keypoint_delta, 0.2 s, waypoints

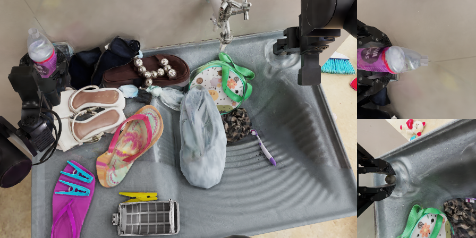R 325 748 519, 3 92 39, -100 4 -1, 26. L -360 660 445, -17 21 96, 98 14 14, 64. Camera 769, 0 93 36, 100 0 0

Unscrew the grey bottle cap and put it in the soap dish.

R501500500473501500525499500 L500500500477497497523503503
